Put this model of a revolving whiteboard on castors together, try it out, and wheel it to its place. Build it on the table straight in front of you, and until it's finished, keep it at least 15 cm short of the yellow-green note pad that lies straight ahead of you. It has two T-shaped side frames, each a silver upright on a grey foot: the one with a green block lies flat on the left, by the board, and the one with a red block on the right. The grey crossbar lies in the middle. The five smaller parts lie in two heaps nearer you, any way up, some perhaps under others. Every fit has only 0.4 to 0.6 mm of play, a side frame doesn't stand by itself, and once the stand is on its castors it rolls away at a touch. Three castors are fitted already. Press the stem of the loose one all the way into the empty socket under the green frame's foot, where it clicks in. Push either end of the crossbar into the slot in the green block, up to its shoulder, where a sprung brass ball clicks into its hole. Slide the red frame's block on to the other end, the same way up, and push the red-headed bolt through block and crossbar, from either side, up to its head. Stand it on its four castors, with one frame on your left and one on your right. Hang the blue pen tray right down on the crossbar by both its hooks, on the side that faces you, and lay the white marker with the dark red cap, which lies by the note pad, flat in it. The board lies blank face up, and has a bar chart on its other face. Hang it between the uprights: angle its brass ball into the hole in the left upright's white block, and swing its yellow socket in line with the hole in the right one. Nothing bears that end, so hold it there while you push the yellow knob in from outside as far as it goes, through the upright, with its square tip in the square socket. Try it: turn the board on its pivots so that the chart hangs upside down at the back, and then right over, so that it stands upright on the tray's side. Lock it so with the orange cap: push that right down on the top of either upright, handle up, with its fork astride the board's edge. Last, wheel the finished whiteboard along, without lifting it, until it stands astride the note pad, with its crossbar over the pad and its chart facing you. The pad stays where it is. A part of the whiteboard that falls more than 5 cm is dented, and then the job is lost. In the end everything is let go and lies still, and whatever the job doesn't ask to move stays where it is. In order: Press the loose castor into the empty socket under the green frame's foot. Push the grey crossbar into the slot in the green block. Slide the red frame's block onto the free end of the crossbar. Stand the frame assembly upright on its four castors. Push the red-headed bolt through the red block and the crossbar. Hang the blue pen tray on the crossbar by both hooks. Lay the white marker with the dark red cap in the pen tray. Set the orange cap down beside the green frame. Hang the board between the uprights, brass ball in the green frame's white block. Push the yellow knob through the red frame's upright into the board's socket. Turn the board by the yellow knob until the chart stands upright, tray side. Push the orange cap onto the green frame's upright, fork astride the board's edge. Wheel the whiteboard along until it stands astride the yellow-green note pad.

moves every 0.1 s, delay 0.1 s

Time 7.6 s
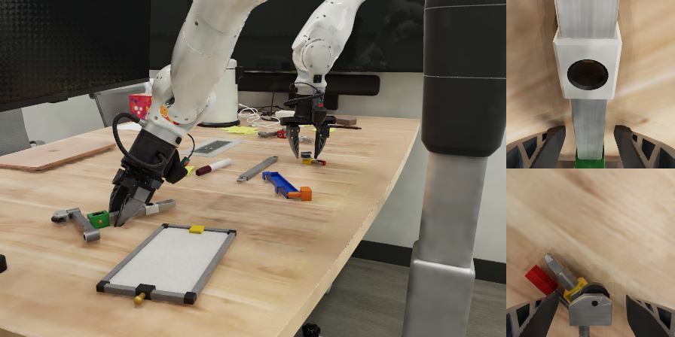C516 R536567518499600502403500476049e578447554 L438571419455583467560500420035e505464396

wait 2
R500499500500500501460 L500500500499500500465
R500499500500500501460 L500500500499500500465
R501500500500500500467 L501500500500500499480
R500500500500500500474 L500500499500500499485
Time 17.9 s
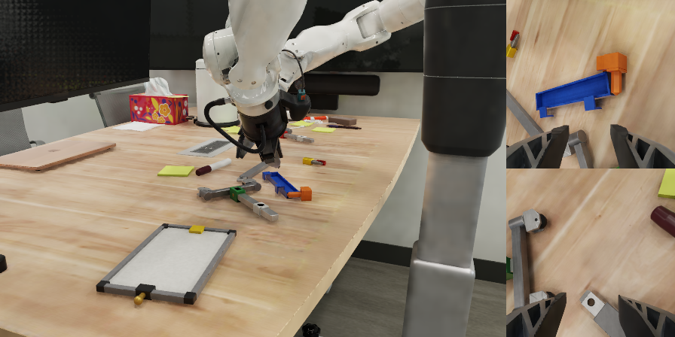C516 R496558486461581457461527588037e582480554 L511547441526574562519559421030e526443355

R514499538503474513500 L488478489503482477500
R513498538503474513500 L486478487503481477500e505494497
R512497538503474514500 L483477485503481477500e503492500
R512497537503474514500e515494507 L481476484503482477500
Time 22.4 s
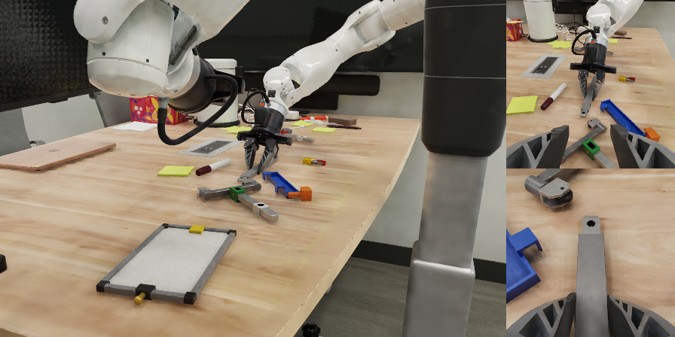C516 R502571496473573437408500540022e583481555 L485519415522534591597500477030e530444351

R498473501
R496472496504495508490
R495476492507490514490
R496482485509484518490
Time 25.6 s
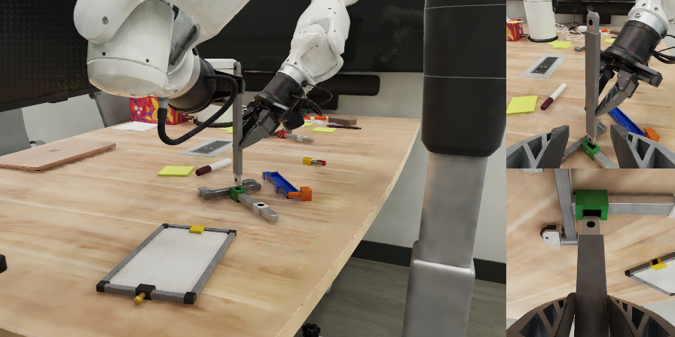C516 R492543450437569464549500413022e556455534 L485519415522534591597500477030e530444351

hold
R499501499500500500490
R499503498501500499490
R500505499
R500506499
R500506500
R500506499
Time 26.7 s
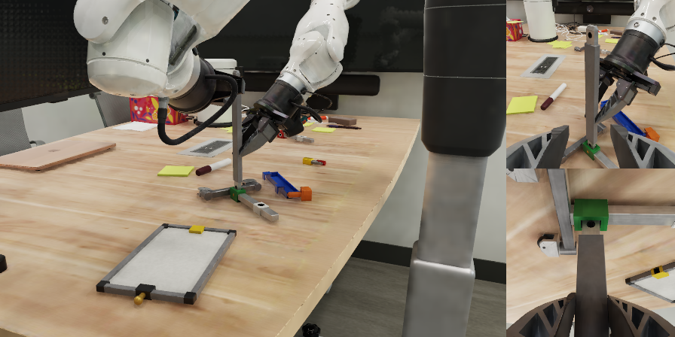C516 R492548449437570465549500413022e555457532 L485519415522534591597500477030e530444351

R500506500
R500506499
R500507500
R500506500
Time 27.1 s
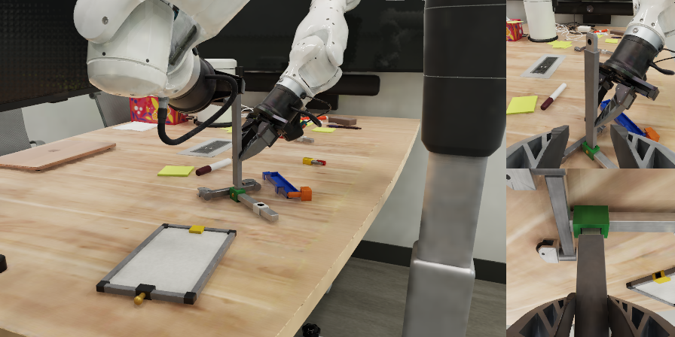C516 R492550449437569465549500413022e555458532 L485519415522534591597500477030e530444351

R500505500
R501505500
R501503500
R501502500
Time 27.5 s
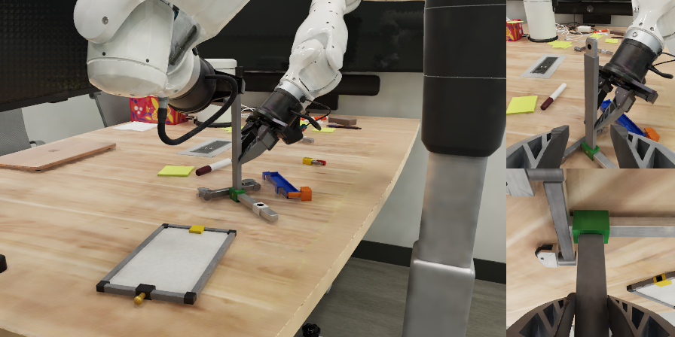C516 R492551449437569465549500413022e555459531 L485519415522534591597500477030e530444351

R501502500
R501502500
R501502500
R501502500
R501502500
R501502500
R501501500500500500514
R500499500500500500511
R500500500500500500508
hold
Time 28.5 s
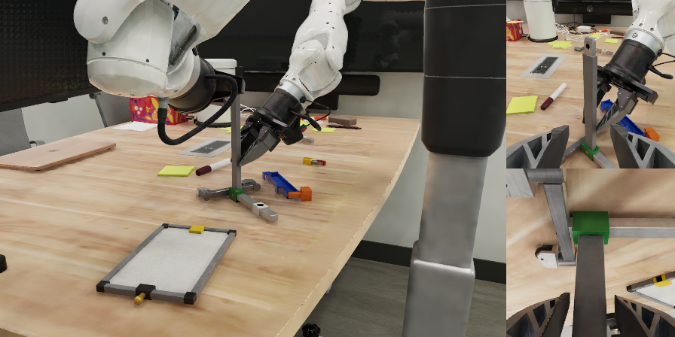C516 R492551449437569465549500413032e555459532 L485519415522534591597500477030e530444351

R502496501
R505493503
R510487509
R513482513500502500500
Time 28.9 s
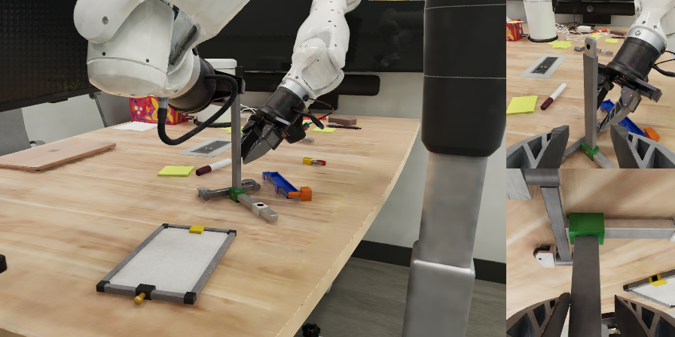C516 R495549450438569464550500413032e556457534 L485519415522534591597500477030e530444351

R514485528500506498500
R514488540499509496500
R512494555499513495500
R511498564499516494500
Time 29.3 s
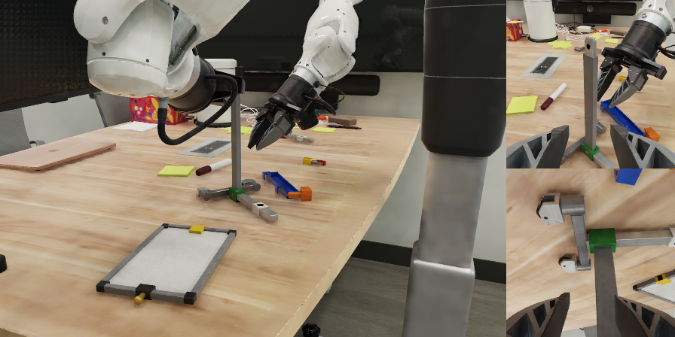C516 R501545463438573470540497408032e565453543 L485519415522534591597500477030e530444351

R511501567499517493500e543501537
R511500567499517493500e546503535
R512501567498518493500
R513501568498518493500
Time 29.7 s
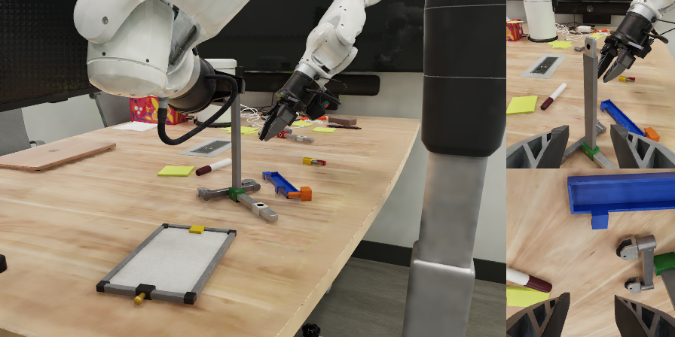C516 R507547490442579484517492402032e580452556 L485519415522534591597500477030e530444351

R512500567498518493500
R512499567499518493500
R511499567499518494500e545504515
R511499567499518494500e544507512
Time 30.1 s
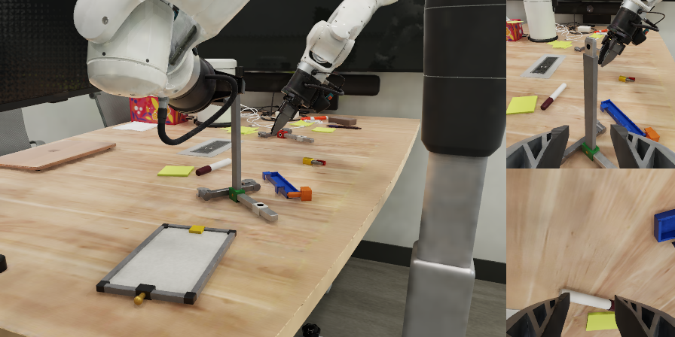C516 R513548515449586495493490401032e597451562 L485519415522534591597500477030e530444351

R513501568498518494500
R513500567498518494500
R513500567499518493500
R513500567499517493500
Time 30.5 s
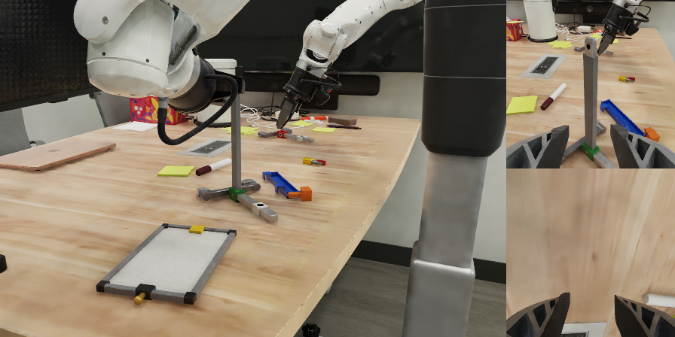C516 R519550542459591504468490406032e610453565 L485519415522534591597500477030e530444351

R513500566499517494500
R513500566499518494500
R513501566499517493500e508507501
R513501566499517493500e502507501
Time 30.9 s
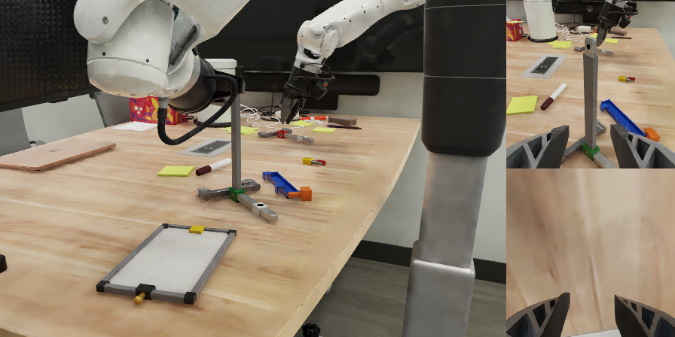C516 R524550568471595511446493416032e614453566 L485519415522534591597500477030e530444351

R517505564499518493500
R517504563499517492500
R511505553499513494500
R508508545500511495500
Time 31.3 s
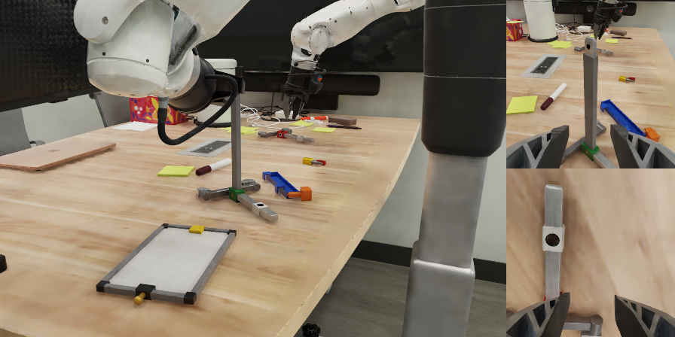C516 R531552593483598514427498431032e611455566 L485519415522534591597500477030e530444351

R505511525500506496500
R500512511
R499510503
R500507502
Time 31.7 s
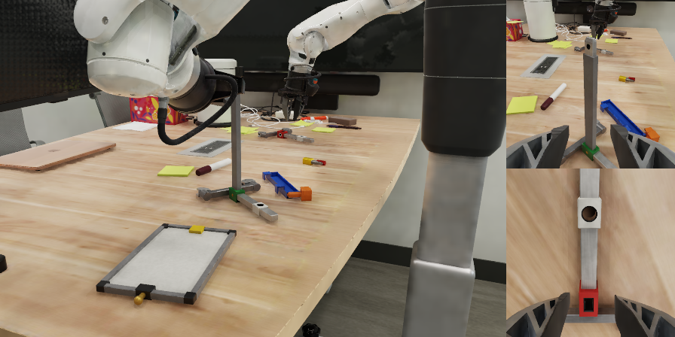C516 R532556600487598515424500435032e607456565 L485519415522534591597500477030e530444351

R500503500
hold
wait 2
R499506501
R499511501
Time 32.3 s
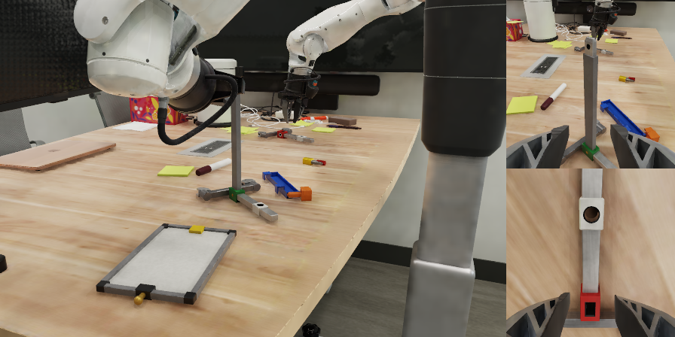C516 R531557600487598515424500435032e605457565 L485519415522534591597500477030e530444351

R499520502
R498527503
R500526502
R500521501
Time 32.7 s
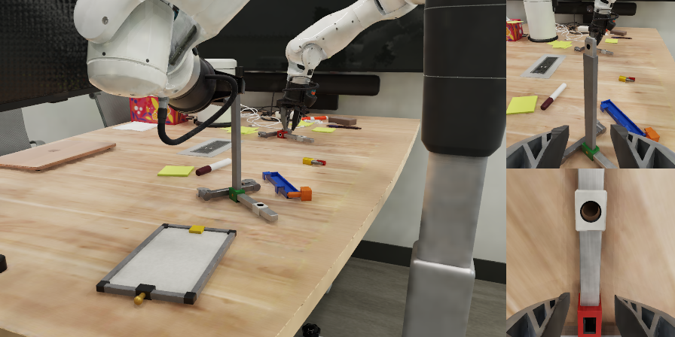C516 R531566601487598515424500435032e601460564 L485519415522534591597500477030e530444351

R499515501
R499512501
R499508501
R500505501
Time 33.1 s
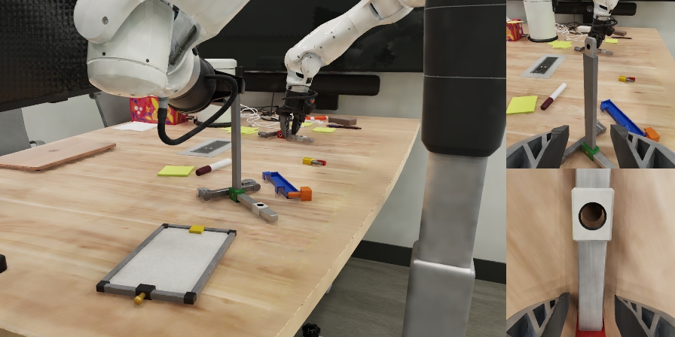C516 R530571602487598515424500435032e598463564 L485519415522534591597500477030e530444351

R500502501
hold
hold
hold
R499500500500501500469
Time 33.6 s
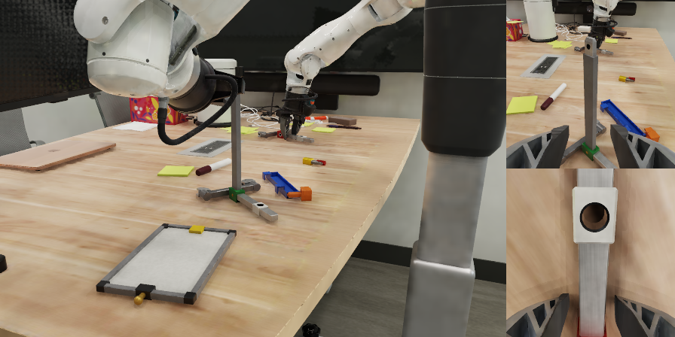C516 R530571602487598515424500435032e597463563 L485519415522534591597500477030e530444351

R499500500500501500469
R499500500500500500484
R500500500500500500486
R500500500500500500485
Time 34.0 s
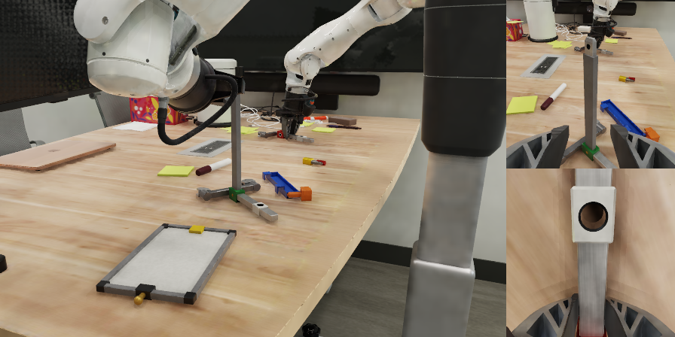C516 R530571602488598515423500436016e598463563 L485519415522534591597500477030e530444351

R500500500500500500485
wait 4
R500496500
R500492500
R499482500
R498474500
R494471489
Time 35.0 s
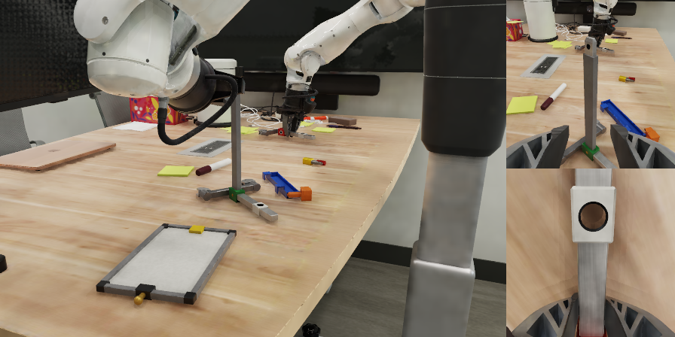C516 R531566601489598515424501435016e600461564 L485519415522534591597500477030e530444351

R492471479500501502490
R488474466500502502490
R487477459
R486478453499500502490
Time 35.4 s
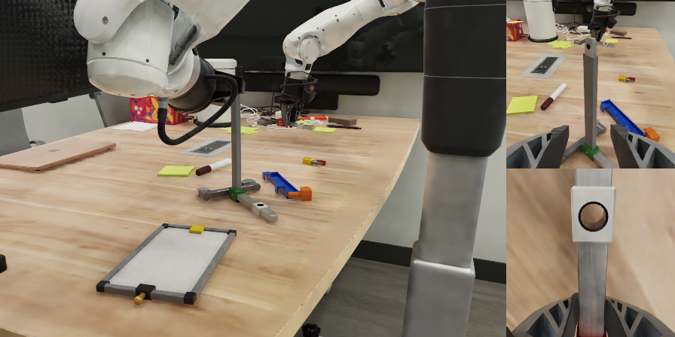C516 R528557588489598516422501437016e603456565 L485519415522534591597500477030e530444351

R486478454499501501490
R486478455
R485479453500500501490e496499499
R486479452500501502490e494500499
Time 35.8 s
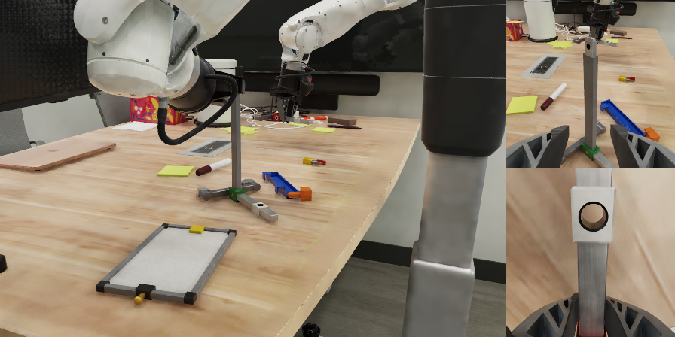C516 R523549570489598516421501439016e602453564 L485519415522534591597500477030e530444351

R489484451
R490483452499500500490
R486479452
R486479452500500501490
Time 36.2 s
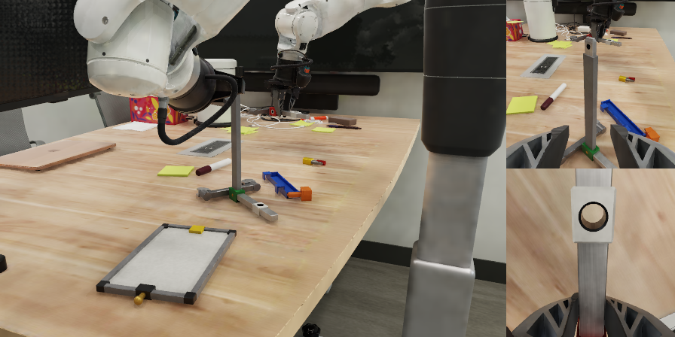C516 R520543551489598515419500442016e597452563 L485519415522534591597500477030e530444351

R486480451
R486480451500500501490
R487480451
R487481451500499500490
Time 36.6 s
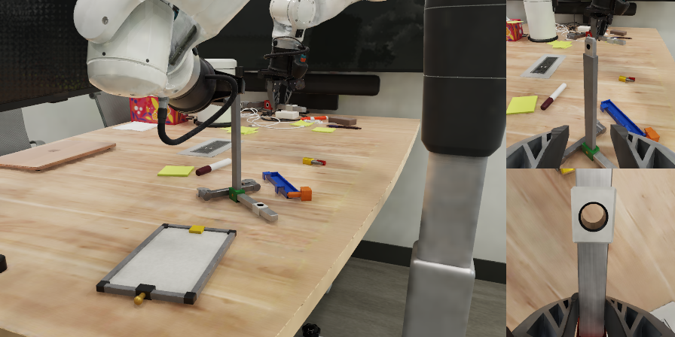C516 R515535531489598515417499444016e588448559 L485519415522534591597500477030e530444351

R487481451500500500490
R487481451
R487480452
R487480451500500501490
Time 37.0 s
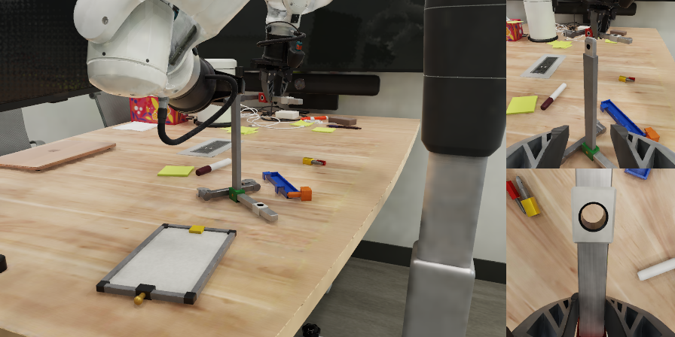C516 R511528512490598515417499445016e576445551 L485519415522534591597500477030e530444351

R487480451
R488481451500500501490e472480467
R488481451e474477464
R486479453501500501490
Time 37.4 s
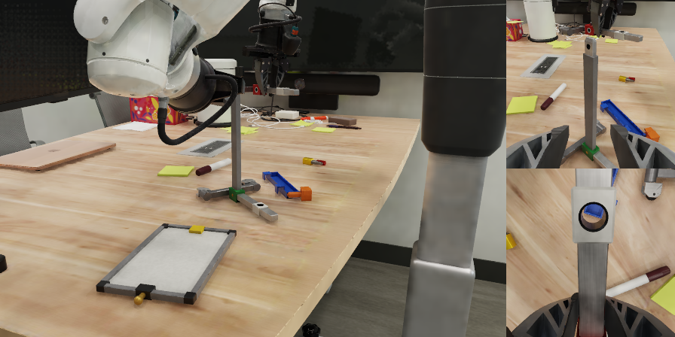C516 R507521493490599514415499447016e565440540 L485519415522534591597500477030e530444351

R487479452
R488481451500500501490
R489481450500501501490e483481455
R489481450e486479452
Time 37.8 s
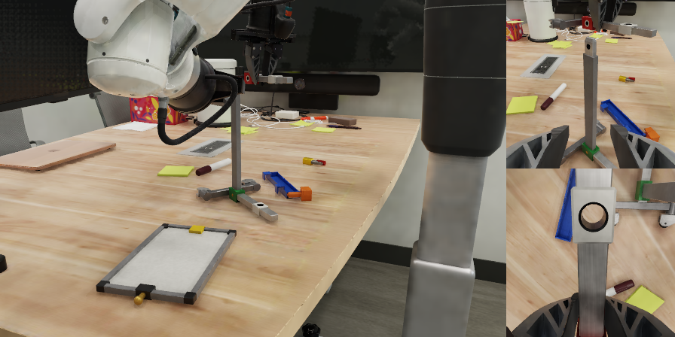C516 R503514473491599512414499449016e557435525 L485519415522534591597500477030e530444351

R486479453
R488481452501501501490
R490482450
R492488457e496491455
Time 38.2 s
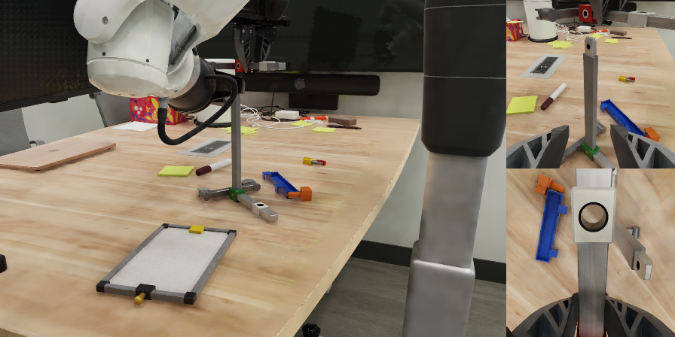C516 R498506455490599514413498451016e552430508 L485519415522534591597500477030e530444351

R494494465500500501490e500491461
R494501482
R497507492
R499508498
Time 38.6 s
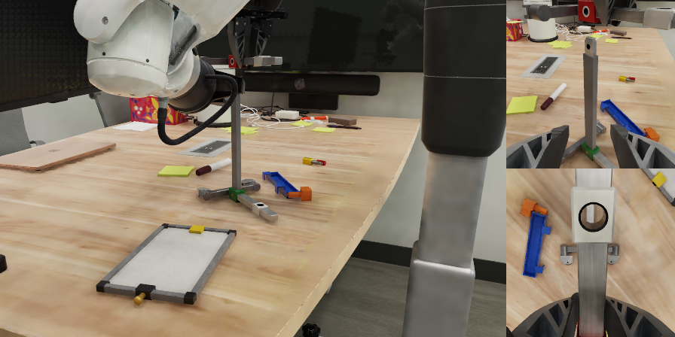C516 R496506445490599514413498450016e551429497 L485519415522534591597500477030e530444351

R500505500
R499502500e502494495
Re503494495
R498498501
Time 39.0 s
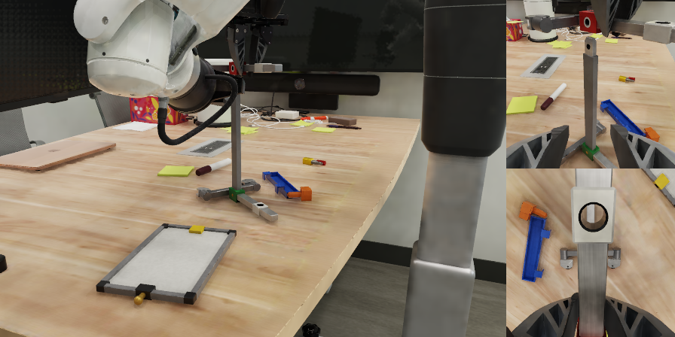C516 R496508445490599514413498451016e551429496 L485519415522534591597500477030e530444351

R499498500
hold
hold
hold
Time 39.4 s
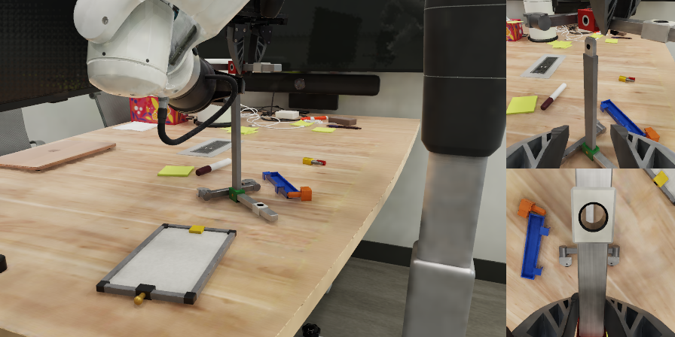C516 R496508445489598514413497451016e551429496 L485519415522534591597500477030e530444351

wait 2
R499502501
R499504501
R500506502
R500508502
R500506502
R500506501e501498497
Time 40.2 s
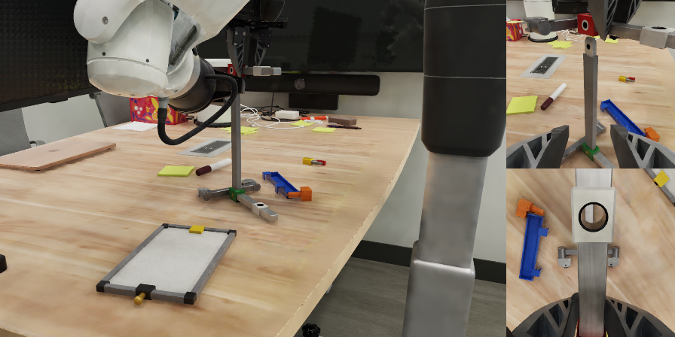C516 R496510445489599514413498450016e551429495 L485519415522534591597500477030e530444351

R500507501e501498496
R500505501
R502508501
R500500500500500500490
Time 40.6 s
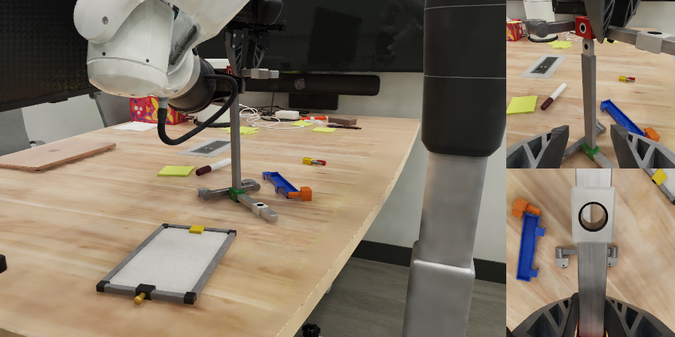C516 R495510445488598513413496451016e551428495 L485519415522534591597500477030e530444351

R500500500
hold
hold
hold
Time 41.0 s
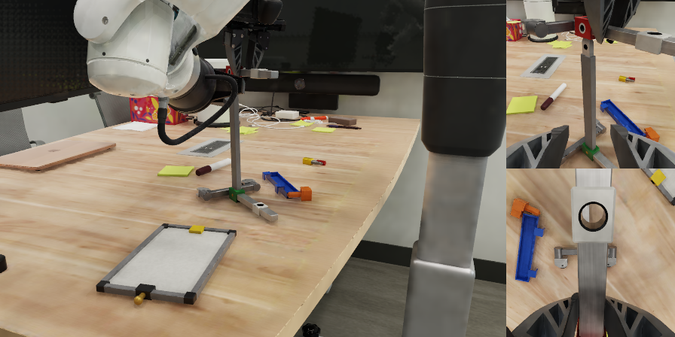C516 R495510445488598513413496451016e552428495 L485519415522534591597500477030e530444351

hold
R500500501
R500499500
R500498500
R500497500
R500497500
R499498500
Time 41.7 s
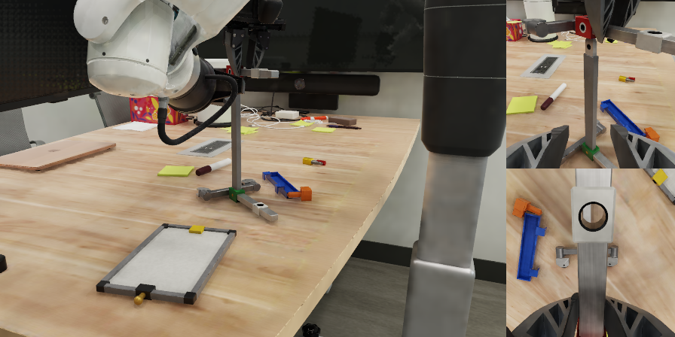C516 R495510445489598513413497451016e552428495 L485519415522534591597500477030e530444351

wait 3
R500499501499500499490
R500500502498501498490
R499503503498501498490
R500506502498500497490
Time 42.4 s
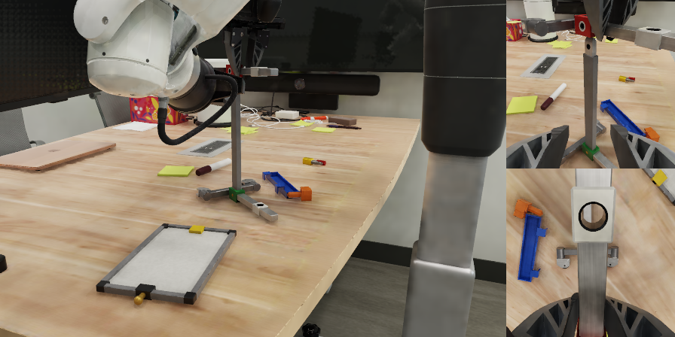C516 R495510446490599512413497451016e551428495 L485519415522534591597500477030e530444351

R500508501
R501510501
R500500500500500500490
R500500500
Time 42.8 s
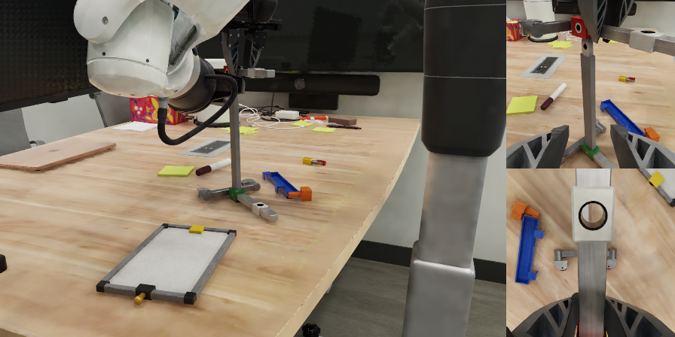C516 R494510446491599510413497452016e551429496 L485519415522534591597500477030e530444351

hold
hold
hold
hold
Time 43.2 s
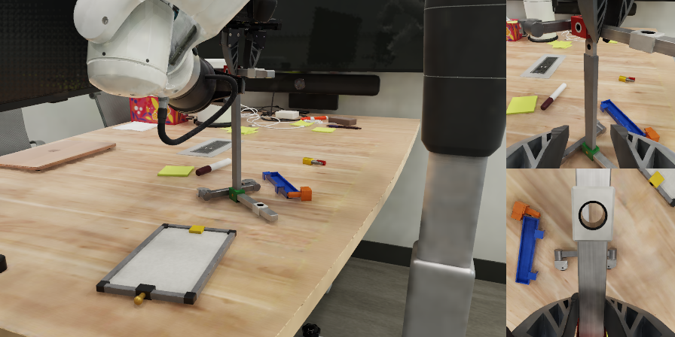C516 R494510446491599511413498451016e551429496 L485519415522534591597500477030e530444351

hold
hold
R500500500
R500499500
R500498500
R500498500
R500498500
R500498500
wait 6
R502499501
R505498502498500500490
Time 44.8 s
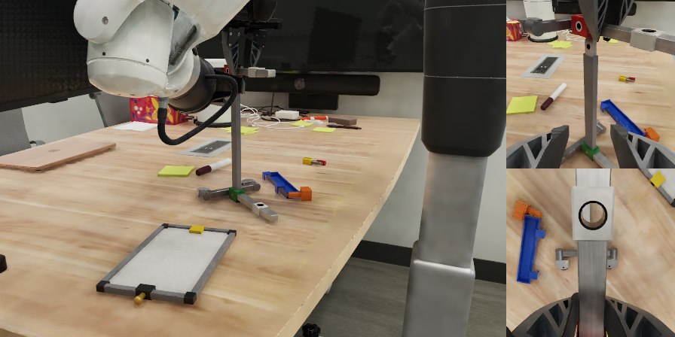C516 R494510446492599511413498451016e551429496 L485519415522534591597500477030e530444351

R505496502
R504495503498501500490
R502497501
hold
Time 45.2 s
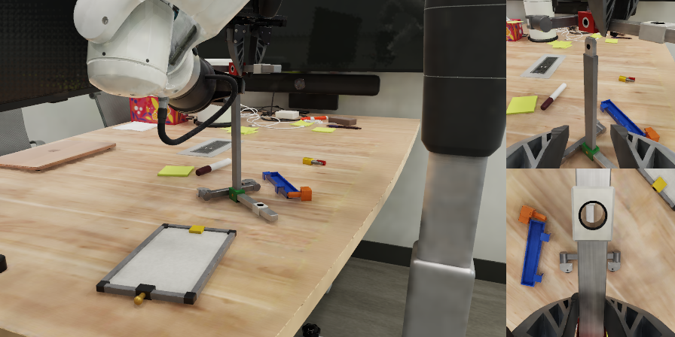C516 R496508447492599508412497452016e552428499 L485519415522534591597500477030e530444351

hold
hold
R500502500
R500504500
R500506500
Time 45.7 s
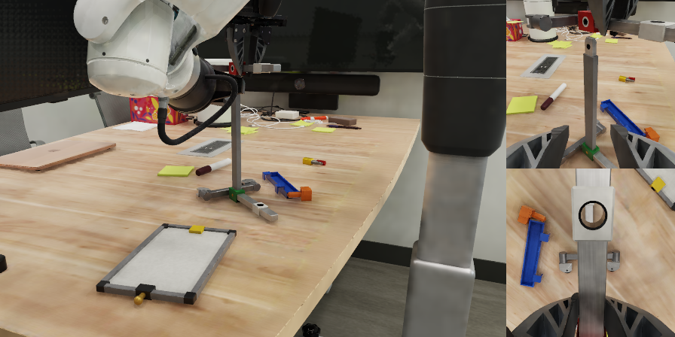C516 R496509446491599508412496452016e552428499 L485519415522534591597500477030e530444351

R500508500
R500507500
R501507500
R501508500
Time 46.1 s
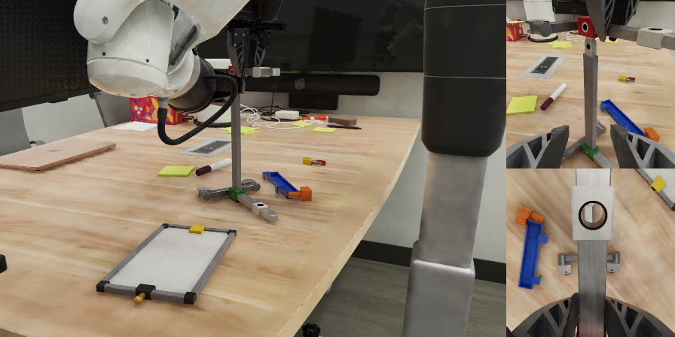C516 R496510446491599507412496452016e551429499 L485519415522534591597500477030e530444351

R502508500
R500500500500500500490
R500500500
hold
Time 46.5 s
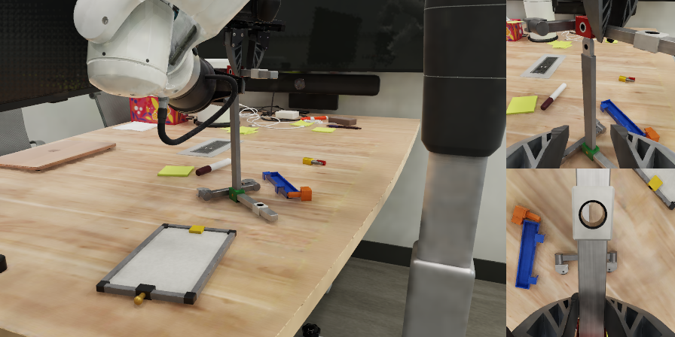C516 R495510446490599507412495452016e551429499 L485519415522534591597500477030e530444351

hold
hold
R500500500
R500499500
R500498500
R500498500
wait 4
R501500500499500499490
R502501501498499497490
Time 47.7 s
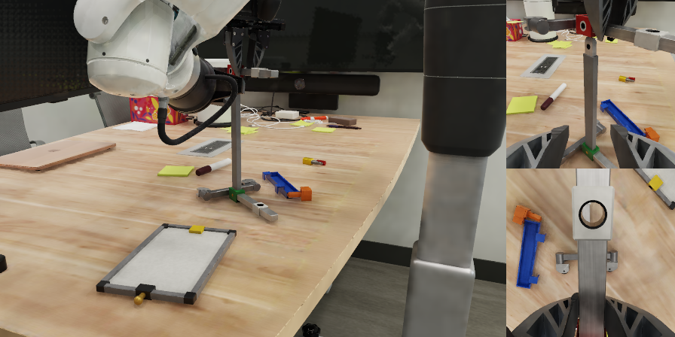C516 R496510446491599507412495452016e551429499 L485519415522534591597500477030e530444351

R501504501498499497490
R501506501
R501508501
R502511501
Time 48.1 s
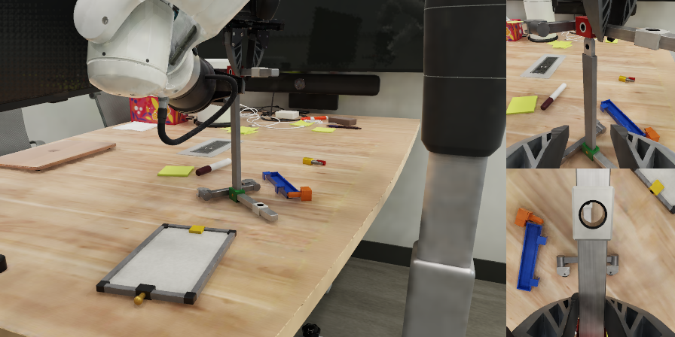C516 R495510446492600505413496452016e551429500 L485519415522534591597500477030e530444351

R500500500500500500490
R500500500
hold
hold
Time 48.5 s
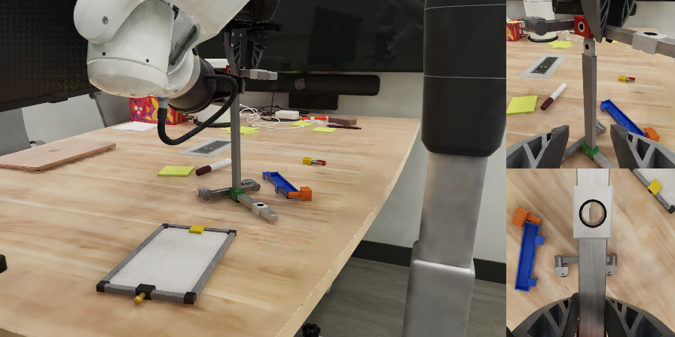C516 R495510446492600505413495452016e551430500 L485519415522534591597500477030e530444351

hold
hold
hold
hold
R500500500
R500499500
hold
R500498500
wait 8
R502501500499500499490
R503502500498500498490
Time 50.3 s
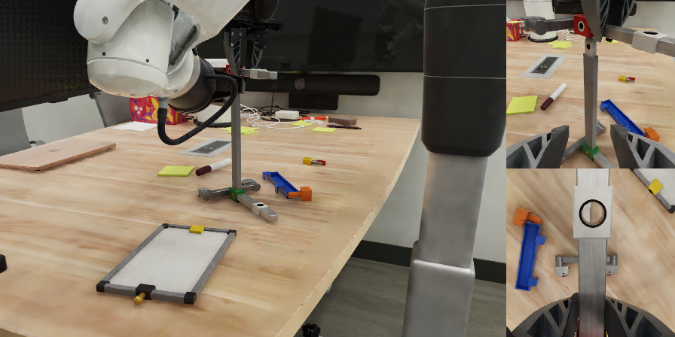C516 R495510446493600505413496452016e551430500 L485519415522534591597500477030e530444351

R504503501497501498490
R505503501496501498490
R503506501
R502509501
